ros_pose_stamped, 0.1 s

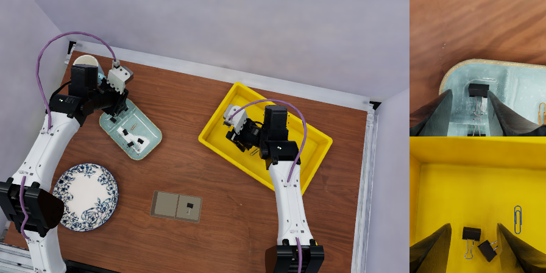R 551 -94 60, 25 73 -64, 96 -29 3, 40. L 576 297 44, 50 -25 -83, -45 -89 0, 31. Camera 347 -47 882, 20 5 -98, 21 -98 0
right_pose: {position: {x: 0.5512, y: -0.0945, z: 0.0601}, orientation: {x: -0.724, y: -0.543, z: -0.351, w: 0.241}}
right_gripper: {position: 0.0399}
left_pose: {position: {x: 0.5761, y: 0.2973, z: 0.0442}, orientation: {x: 0.930, y: -0.223, z: 0.286, w: 0.066}}
left_gripper: {position: 0.0305}

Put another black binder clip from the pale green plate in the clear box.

right_pose: {position: {x: 0.5492, y: -0.0980, z: 0.0273}, orientation: {x: -0.733, y: -0.539, z: -0.334, w: 0.247}}
right_gripper: {position: 0.0411}
left_pose: {position: {x: 0.5755, y: 0.2941, z: 0.0310}, orientation: {x: 0.928, y: -0.232, z: 0.283, w: 0.062}}
left_gripper: {position: 0.0301}
